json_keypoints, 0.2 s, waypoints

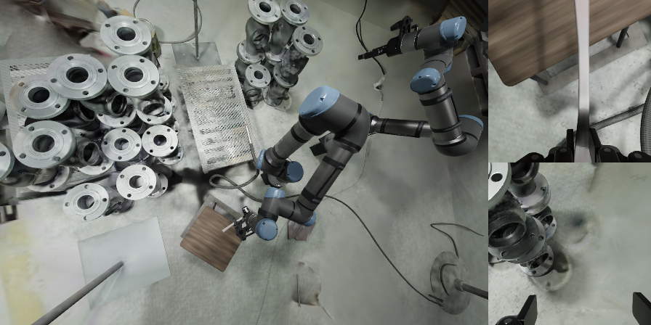R 376 -316 594, 47 0 -88, 0 -100 -1, 88. L -93 586 291, 0 0 -100, 100 1 0, 18. Camera 139 709 1172, 4 -27 -96, -47 -85 22
{"right": {"points": [319.3, -316.6, 700.3, 376.2, -262.5, 594.8, 375.8, -370.0, 594.2]}, "left": {"points": [-92.4, 586.9, 411.2, -73.7, 586.7, 291.2, -111.4, 586.2, 291.2]}}

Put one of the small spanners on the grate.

{"left": {"points": [19.6, 600.5, 412.2, 29.5, 599.6, 292.2, 9.3, 600.6, 292.2]}}
